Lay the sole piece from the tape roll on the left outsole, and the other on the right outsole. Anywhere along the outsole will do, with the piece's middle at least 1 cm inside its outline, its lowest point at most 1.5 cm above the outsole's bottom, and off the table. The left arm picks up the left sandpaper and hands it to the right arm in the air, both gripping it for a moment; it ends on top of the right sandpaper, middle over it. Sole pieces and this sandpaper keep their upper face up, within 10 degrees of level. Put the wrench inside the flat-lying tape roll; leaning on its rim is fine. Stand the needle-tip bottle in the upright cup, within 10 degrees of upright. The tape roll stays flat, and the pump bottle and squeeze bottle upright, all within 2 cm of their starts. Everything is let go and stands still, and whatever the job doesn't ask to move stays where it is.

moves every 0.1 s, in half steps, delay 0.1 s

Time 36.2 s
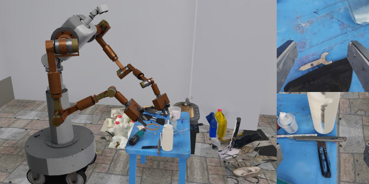C520 R513687610570571493491500400068e386669597 L555719696542588476449500414040e478647784

L496528498
L500516500
L500506500
hold
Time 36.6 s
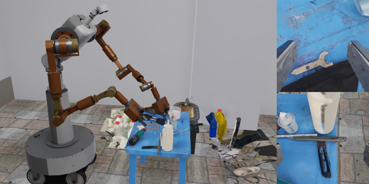C520 R513687610570571493491500400068e386669597 L555722695542587475449500414040e477647783

hold
hold
L500502502495506494488
L498504502491512487489
L497510508486518479476
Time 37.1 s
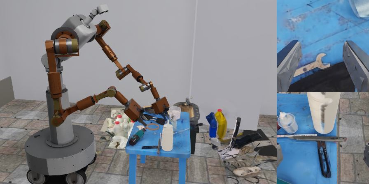C520 R513687610570571493491500400068e386669597 L555722695545584470446499416030e475650787

L495512511481522474479
L495516511486516479484
L495522509491512487489
L496524500495506492500
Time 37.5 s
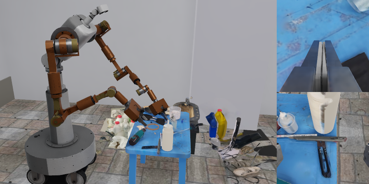C520 R513687610570571493491500400068e386669597 L554725696552573455435499424000e470654797

L496526498
L498522498
L498514498
L498506500
